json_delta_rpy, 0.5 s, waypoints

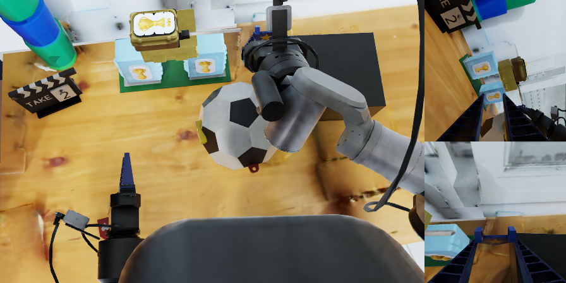R 556 -129 170, 83 5 -55, 6 -100 0, 59. L 308 171 139, 100 7 -6, 7 -31 95, 31. Camera 139 2 888, 26 -1 -97, -4 -100 0

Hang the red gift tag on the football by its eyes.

{"right": {"position": {"x": 2.6, "y": 17.9, "z": 0.0}, "rotation": {"roll": 0.0, "pitch": -0.5, "yaw": -0.3}, "grip": 0.18}, "left": {"position": {"x": -108.9, "y": 33.8, "z": -60.0}, "rotation": {"roll": 36.7, "pitch": 11.0, "yaw": 1.5}, "grip": 0.29}}
